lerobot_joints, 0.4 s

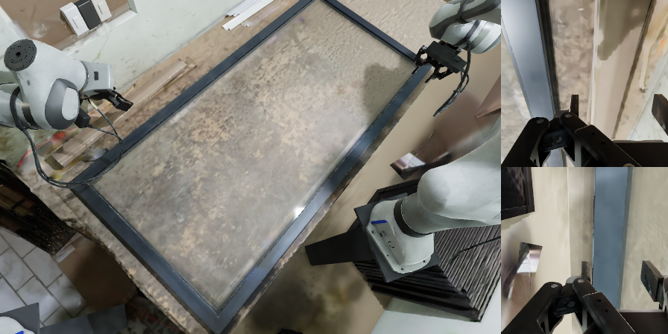R joints -20 23 -15 -121 10 142 17, 471 -905 81, 0 0 -100, 85 53 0, 53. L joints -28 33 -7 -111 -11 168 37, 598 165 93, 29 -31 -91, 83 55 8, 73. Camera 3 1 868, 32 -20 -93, -29 -95 10
{"right_j1.pos": -20.0, "right_j2.pos": 23.3, "right_j3.pos": -15.4, "right_j4.pos": -121.1, "right_j5.pos": 9.9, "right_j6.pos": 142.5, "right_j7.pos": 17.1, "right_grip.pos": 61, "left_j1.pos": -27.6, "left_j2.pos": 33.2, "left_j3.pos": -6.9, "left_j4.pos": -111.3, "left_j5.pos": -11.1, "left_j6.pos": 168.3, "left_j7.pos": 36.9, "left_grip.pos": 83}

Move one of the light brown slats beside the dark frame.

{"right_j1.pos": -20.0, "right_j2.pos": 23.2, "right_j3.pos": -15.4, "right_j4.pos": -121.1, "right_j5.pos": 9.9, "right_j6.pos": 142.5, "right_j7.pos": 17.1, "right_grip.pos": 60, "left_j1.pos": -26.0, "left_j2.pos": 38.7, "left_j3.pos": -8.0, "left_j4.pos": -109.5, "left_j5.pos": -10.9, "left_j6.pos": 171.7, "left_j7.pos": 38.3, "left_grip.pos": 84}
